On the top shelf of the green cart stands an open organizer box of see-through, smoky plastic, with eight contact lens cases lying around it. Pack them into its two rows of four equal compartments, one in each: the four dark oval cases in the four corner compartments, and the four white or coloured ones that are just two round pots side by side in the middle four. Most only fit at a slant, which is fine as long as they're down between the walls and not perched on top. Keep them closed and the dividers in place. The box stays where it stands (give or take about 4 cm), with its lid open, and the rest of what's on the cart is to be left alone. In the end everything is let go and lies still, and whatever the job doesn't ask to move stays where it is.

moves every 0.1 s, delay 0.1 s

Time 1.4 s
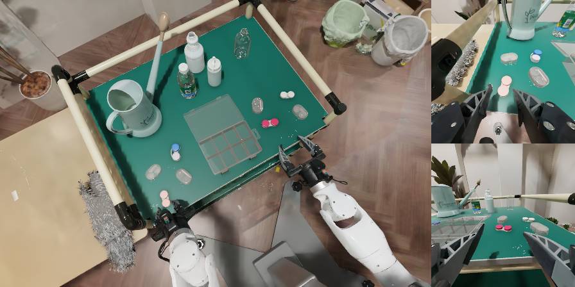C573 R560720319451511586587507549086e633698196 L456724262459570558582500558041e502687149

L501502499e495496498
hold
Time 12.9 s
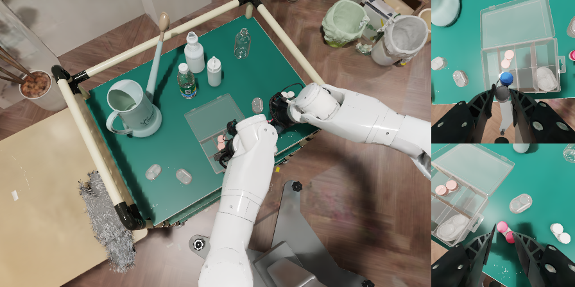C573 R545724339471594518552500586041e625636283 L509713302481598507592515537028e504641222

hold
hold
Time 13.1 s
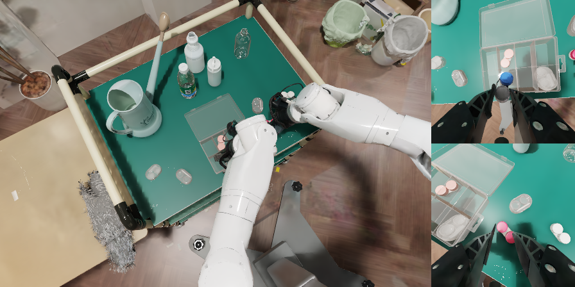C573 R545724339471594518552500586041e625636283 L509714302481598507592515537028e504641222

hold
hold
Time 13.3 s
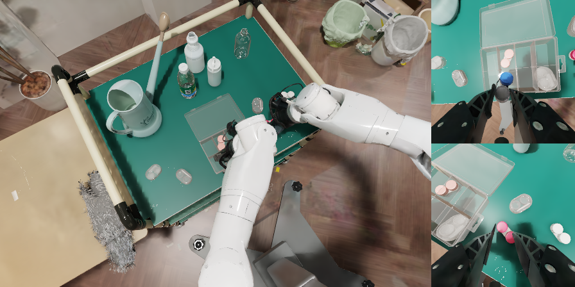C573 R545724339471594518551500586041e625636283 L509714302481598507592515537028e504640222

hold
hold
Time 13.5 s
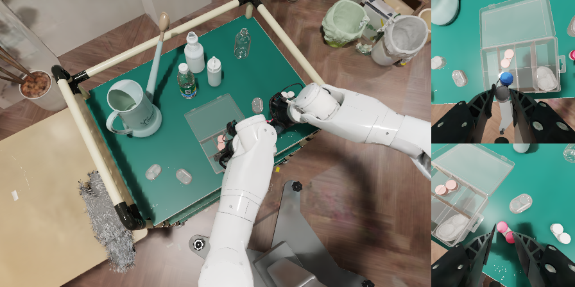C573 R545724339471594518551500586041e625636283 L509713302481598507592515537028e504640222

L503503502500498501490
L506506504500496502490
R497511501 L506515503
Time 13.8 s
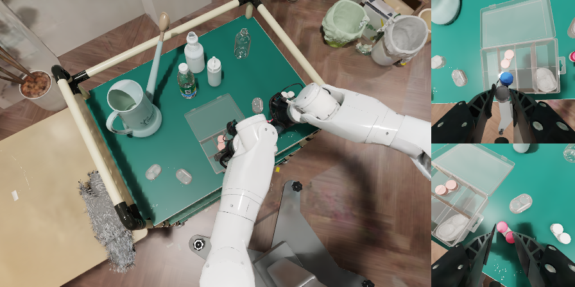C573 R545724339471594518551500586041e625637283 L510714303480598507591515540028e505640223

R495522501499499500500e483505498 L503523500e508501504
R497525499e483505498 L500525498e506500503
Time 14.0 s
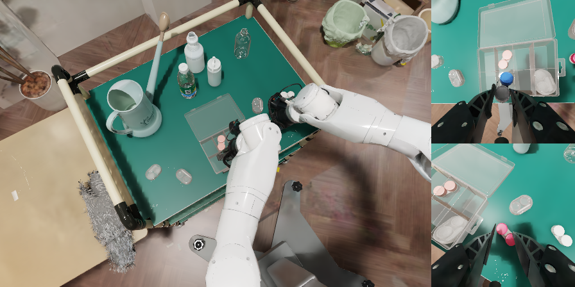C573 R544726339470594518551500586041e623637282 L511717304480598507590515541028e507641224

R501519503 L497519499
R500511502 L498512500
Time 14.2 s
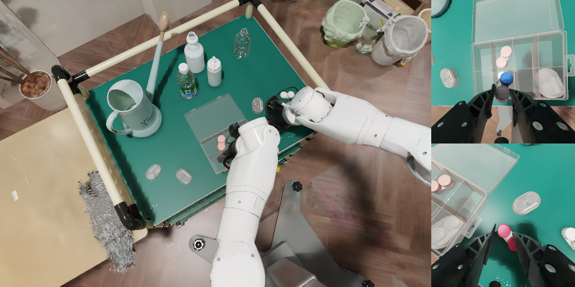C573 R543731340470594517550500586041e620638282 L511722303480598507590516541028e508641225

R500507500 L500510499
R500503500500500500460 L500506499499500500514
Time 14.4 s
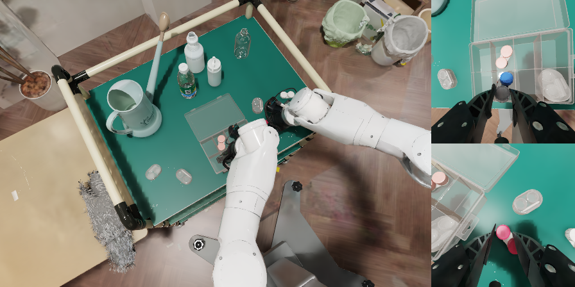C573 R543733340470594517551500586041e618639282 L510724303479598507590516541028e509642225

R501501500500500499460 L501503499499501500511
R501500500500500499474 L501502499500501500509
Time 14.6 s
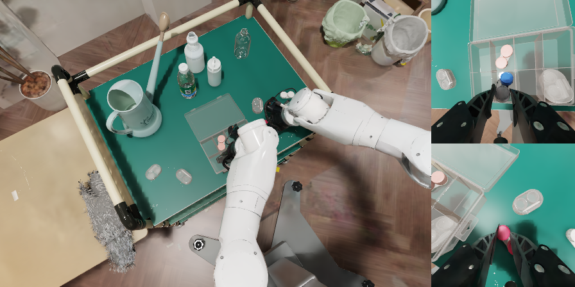C573 R543733340470594517551500586028e618640282 L510724303480598506590516541033e510642225

R501500499500500500474
R501496500500500500474 L501496499e499491501
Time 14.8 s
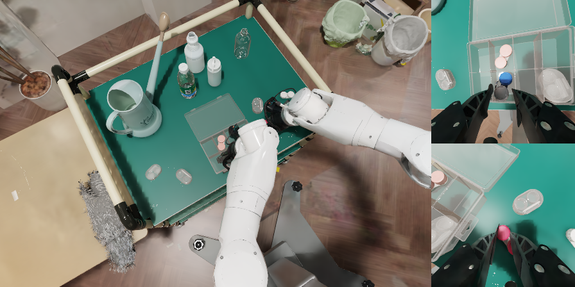C573 R543733340471594517550500586028e618639282 L511724303480598507590516540038e509642225

R501491500e500488502 L501491499e498488502
R498480500503507503490e513485503 L499482501
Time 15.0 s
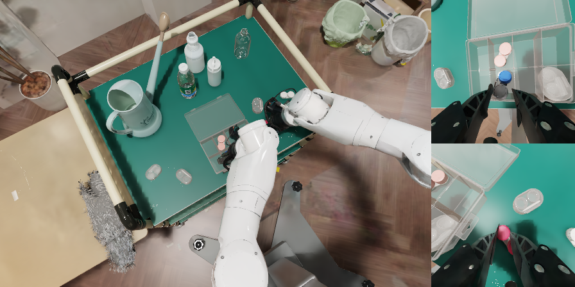C573 R543733339471594517551501586028e619639282 L511724303480598506590516540038e509641225

R497471502506513506490 L501479500
R484464493507519511490 L484479495503494499500
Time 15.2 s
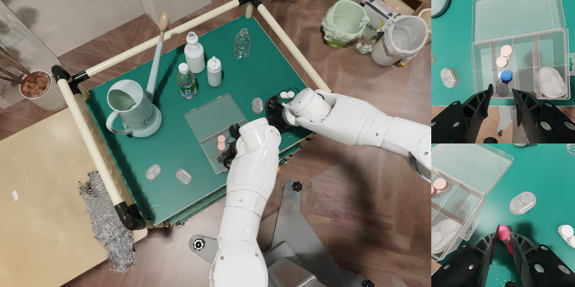C573 R543728340470593522557499582028e622636282 L511720303479598506590517540038e508638225

R473459489509523513490 L467481490505489498500
R461466480509523513490 L447491484506486499505
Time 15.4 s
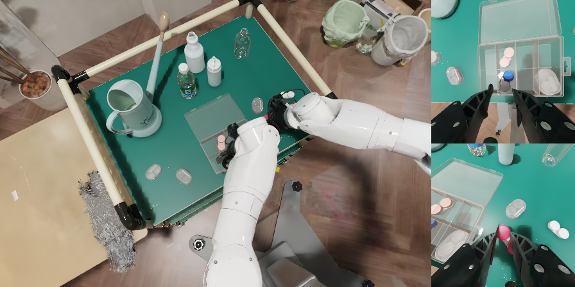C573 R540721340467588534570498571028e627635283 L507717301480598507588514545038e503636223

R457475479508523513490 L444499483507485498505
R452487476508523513490 L441507480507485498508
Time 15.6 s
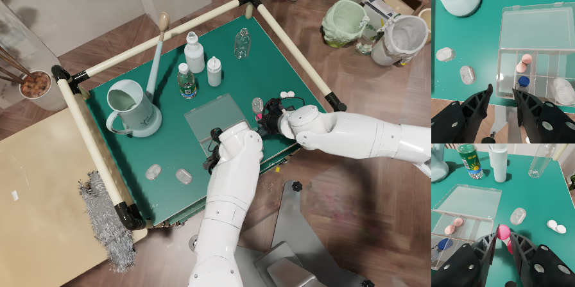C573 R533714338467582547582501557028e626637282 L496715299480598510583511555041e496635217

R452493477509524513490 L441511480507485498505
R456503477507522511490e452531484 L448516482505486498508
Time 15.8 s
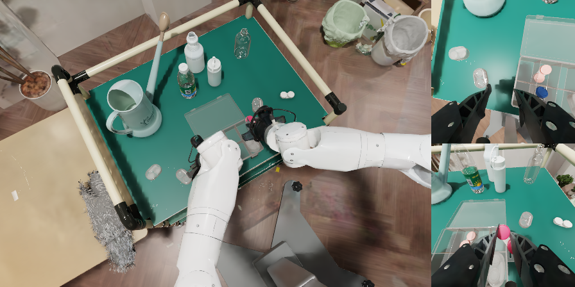C573 R523711334469575558591506541028e618641281 L484716295480597513576507564045e489635211

R462508481506520510490e451532478 L453517484505487498505
R476514487504515508490 L469517489504490498508
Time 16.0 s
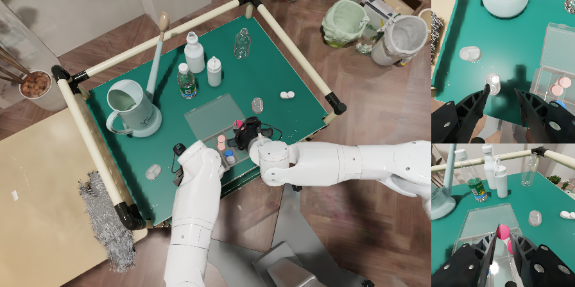C573 R514711330473569568596511527028e608646278 L474720292480597515570503571050e485637207

R487515492503510505490 L481516492502493499505
R498509500501506502490 L494509497501497499500e499510496
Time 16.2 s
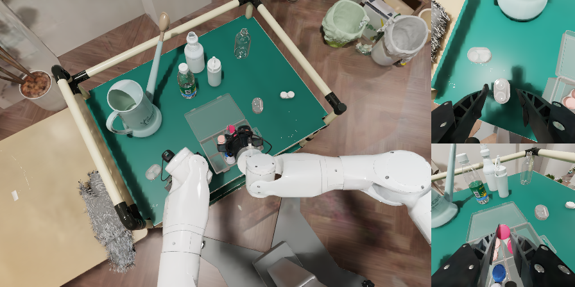C573 R509713328476565572597516519028e601650274 L468723290480597516565500576055e484638204

R500504499 L498503498e499507497
R502500501
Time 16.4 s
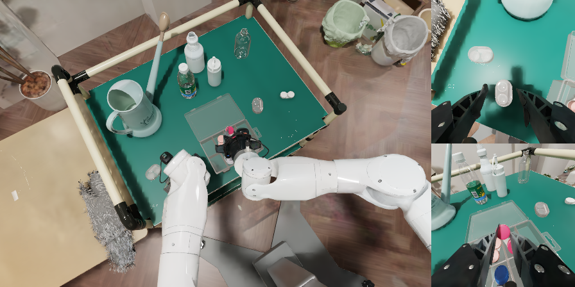C573 R509715328477564573597517516028e599652273 L467724289480597516564500577056e483640204

hold
hold
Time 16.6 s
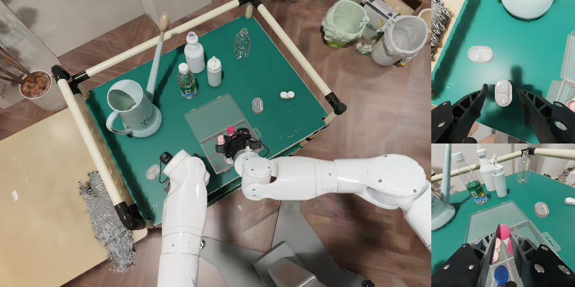C573 R509715328477564573597517516028e599652273 L467724289481597516564500577056e484641204

R501509503500499499490 L498512502
R502518505 L496522504
R502521503 L498523503
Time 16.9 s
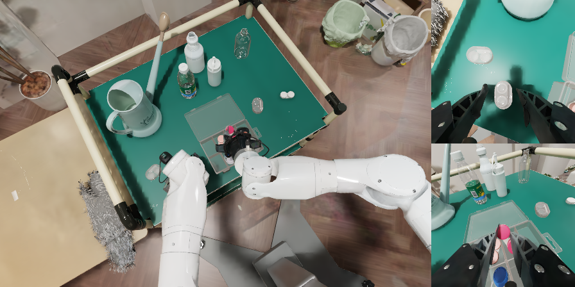C573 R509717329477565573597517516028e599653273 L466727290481597517564499577056e484642205

R501519500500499500490 L499518502
R500513499 L499511501
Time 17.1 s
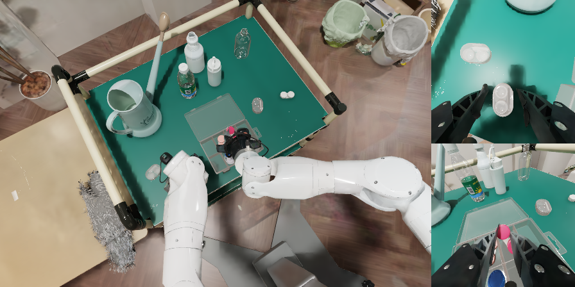C573 R509721329477565573597516517028e599654272 L466731291481597517563499577056e486644206

R501509499 L500507500
R500503500500500500514 L500503500500500501460
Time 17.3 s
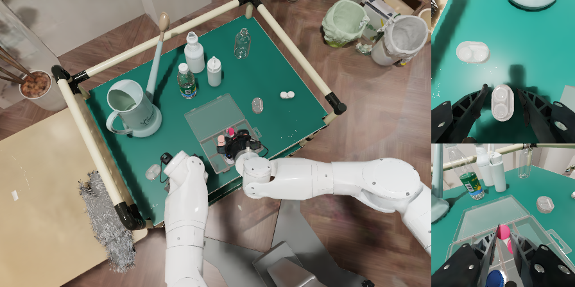C573 R510723329476565573597516517028e599655271 L465733291481597516563499577056e487645207

R499501499500500500511 L501502501500501501460
R499500499500500500508 L501501500500501500460
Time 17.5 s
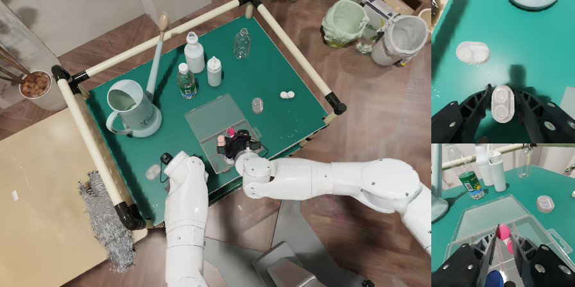C573 R510724329476565573597516517033e599656271 L465733291480597517563500577041e487645207

L501501500500500500462
L501501500500500500462
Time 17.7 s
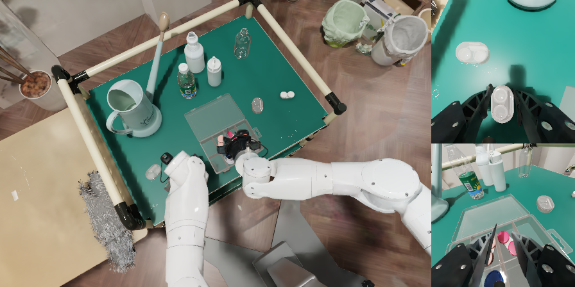C573 R510724329476565573597516517038e599656271 L465733291480597517564500577039e487645207

L501501499500500500462
hold
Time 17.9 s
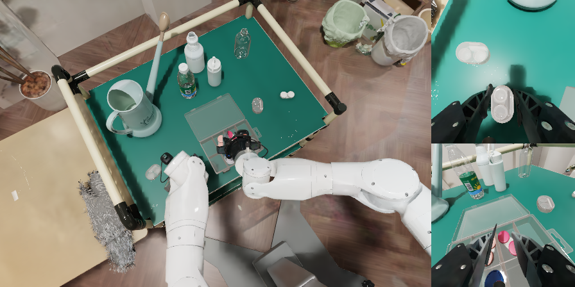C573 R509724329476565572597516517038e599656271 L465733291480596517563500577039e487645207

hold
R501496498 L500497500
